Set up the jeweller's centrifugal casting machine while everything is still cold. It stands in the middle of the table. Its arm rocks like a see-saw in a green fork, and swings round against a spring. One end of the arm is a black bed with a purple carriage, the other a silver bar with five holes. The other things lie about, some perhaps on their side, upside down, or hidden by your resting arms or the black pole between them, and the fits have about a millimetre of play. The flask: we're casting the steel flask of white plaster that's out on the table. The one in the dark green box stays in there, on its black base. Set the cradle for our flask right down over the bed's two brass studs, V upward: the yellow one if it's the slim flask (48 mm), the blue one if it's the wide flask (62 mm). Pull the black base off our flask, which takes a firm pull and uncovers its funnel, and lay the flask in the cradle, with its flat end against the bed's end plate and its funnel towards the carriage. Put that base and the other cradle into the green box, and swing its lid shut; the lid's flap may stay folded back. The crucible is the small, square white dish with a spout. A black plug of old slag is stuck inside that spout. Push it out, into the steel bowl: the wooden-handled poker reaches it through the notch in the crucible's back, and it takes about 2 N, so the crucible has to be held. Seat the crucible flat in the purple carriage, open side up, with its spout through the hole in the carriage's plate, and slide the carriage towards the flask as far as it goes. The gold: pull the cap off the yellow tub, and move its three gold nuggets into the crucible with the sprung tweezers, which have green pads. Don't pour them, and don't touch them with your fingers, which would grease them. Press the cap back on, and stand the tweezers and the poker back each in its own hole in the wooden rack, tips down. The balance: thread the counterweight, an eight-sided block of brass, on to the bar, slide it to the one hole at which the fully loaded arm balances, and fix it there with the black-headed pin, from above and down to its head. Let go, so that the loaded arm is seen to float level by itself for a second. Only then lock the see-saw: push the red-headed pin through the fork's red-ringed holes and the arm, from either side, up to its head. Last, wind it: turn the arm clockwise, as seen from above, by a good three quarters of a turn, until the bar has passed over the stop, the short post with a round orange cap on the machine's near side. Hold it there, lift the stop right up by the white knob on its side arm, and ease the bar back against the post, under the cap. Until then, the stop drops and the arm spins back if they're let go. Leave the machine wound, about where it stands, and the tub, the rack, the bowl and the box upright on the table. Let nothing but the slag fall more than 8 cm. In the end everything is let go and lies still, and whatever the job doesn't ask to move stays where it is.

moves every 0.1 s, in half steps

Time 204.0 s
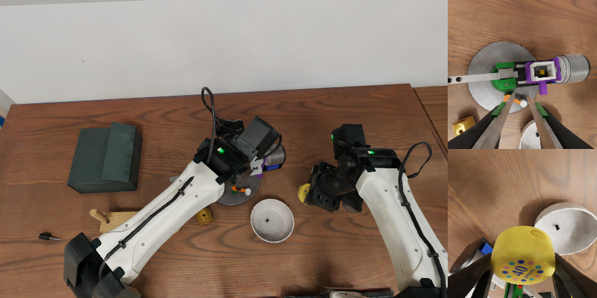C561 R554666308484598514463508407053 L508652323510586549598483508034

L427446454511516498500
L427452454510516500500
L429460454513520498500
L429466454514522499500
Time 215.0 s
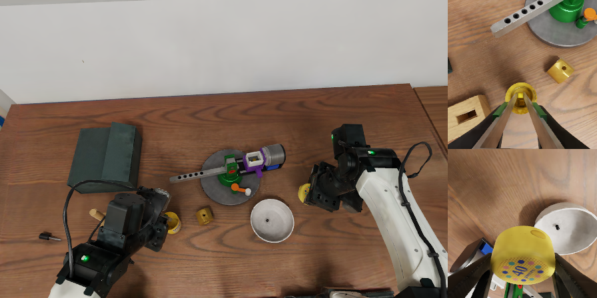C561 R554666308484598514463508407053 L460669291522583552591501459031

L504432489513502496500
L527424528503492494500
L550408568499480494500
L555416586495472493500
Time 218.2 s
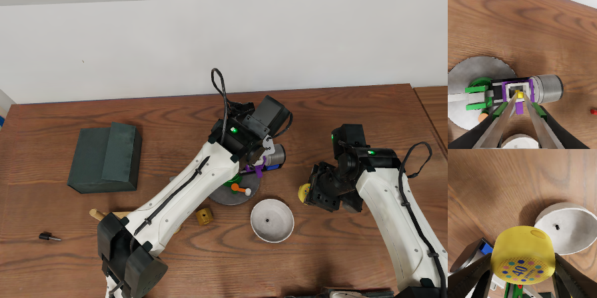C561 R554666308484598514463508407053 L518650336515584552596476511031

L508520510501498506500
L510520510501498506500
L508514510503498505500
L508508510
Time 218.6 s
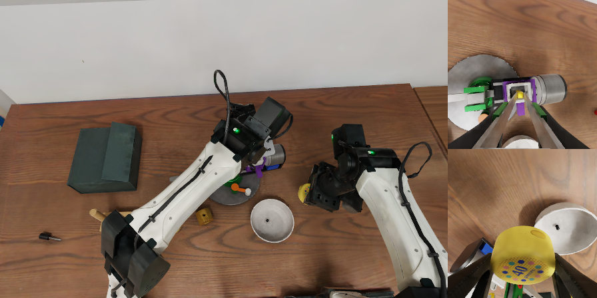C561 R554666308484598514463508407053 L518652336514585551597477511031

L508504510
L507506507
L507506507
L507504507
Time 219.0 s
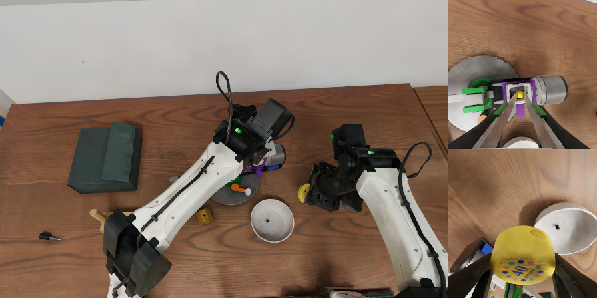C561 R554666308484598514463508407053 L519654337513585551597478511031

L505498507
L501492504
L501492504
L500496502
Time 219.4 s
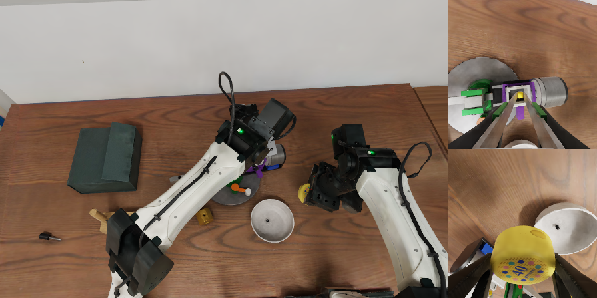C561 R554666308484598514463508407053 L519653337512584553597479511031

hold
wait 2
L500506500498500502500
L502512500
L502516500
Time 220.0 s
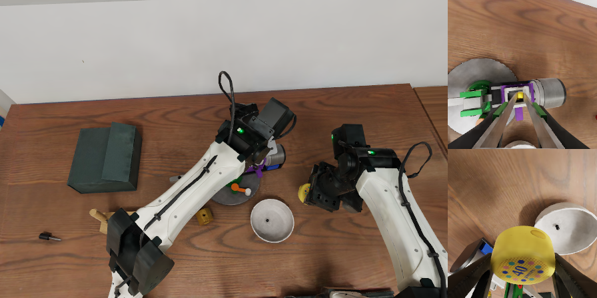C561 R554666308484598514463508407053 L519653338512584553597478511031

L502524498495500503500
L500524500495500505500
L500528502495500505500
L500524502495500503500
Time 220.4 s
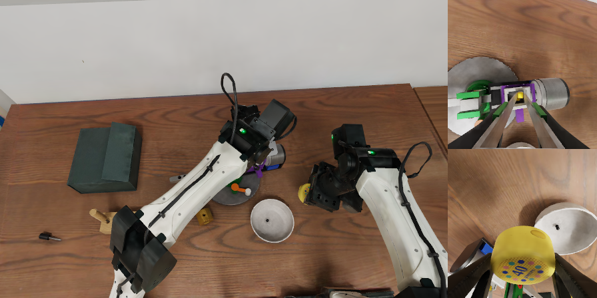C561 R554666308484598514463508407053 L520656338511585552597480512031

L498518502
L498518502495500503500
L498522502
L498524502495500503500
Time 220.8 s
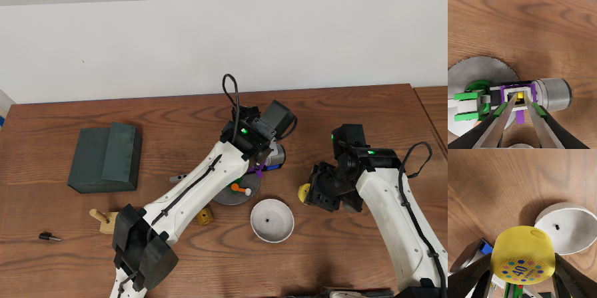C561 R554666308484598514463508407053 L520658338511585551597480512031

L496522501495500503500
L496522501495500503500
L496526501495500505500
L496524501495500503500
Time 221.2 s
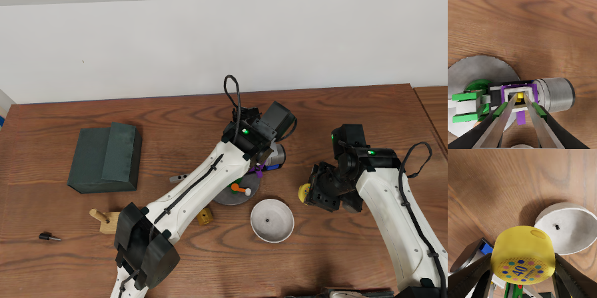C561 R554666308484598514463508407053 L520659339510586550597481512031

L496518501
L496512499
L496512499
L494512499498500502514
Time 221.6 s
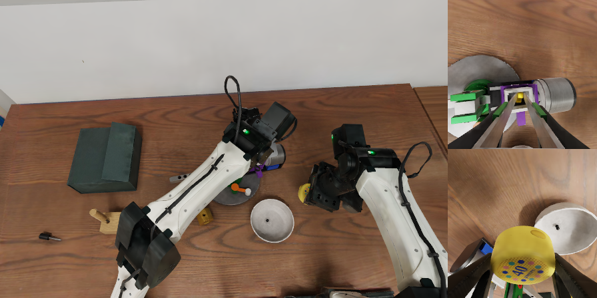C561 R554666308484598514463508407053 L520660339510586550598481512033

L494512499
L494512499495500503496
L493514497495500503489
L494512497495500503494
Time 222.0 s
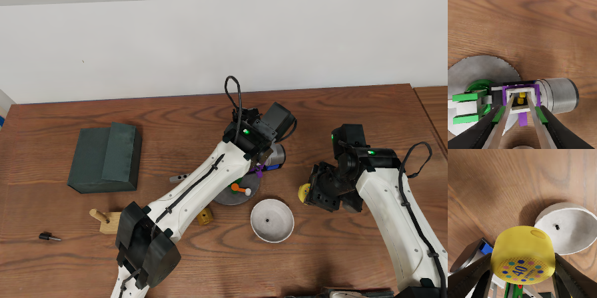C561 R554666308484598514463508407053 L520660339509586550598482513035

L500508500
L500506500
L500504498
hold
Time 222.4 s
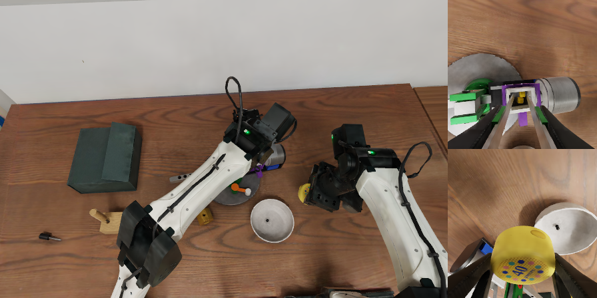C561 R554666308484598514463508407053 L520661338509587549598483512035

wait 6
L498480500503500496500
L496464497505500495500
L497448495508500491500
L495432495512500490500
L493418493514500488500
L492404490517500487500
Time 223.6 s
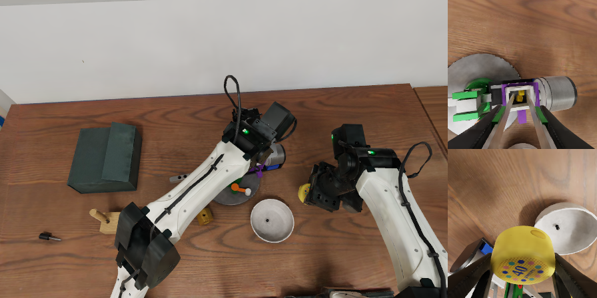C561 R554666308484598514463508407053 L520658338511586550597481512035

L465408479514500490500
L439420468511502494500
L446438474509502496500
L438448472508504500500
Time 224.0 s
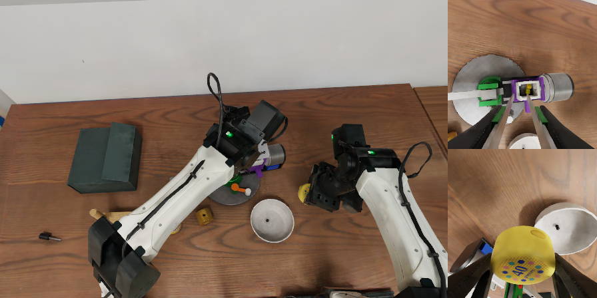C561 R554666308484598514463508407053 L513651334512584552597479511035

L433460465507508503500
L427466458505510505500
L427460456507514503500
L425460453509516504500
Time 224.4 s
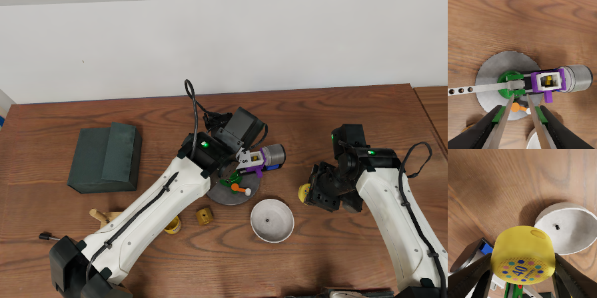C561 R554666308484598514463508407053 L502649327511585551598483508035

L430466452509518504500
L432474451511520504500
L433482447511524504500
L435486445511524506500
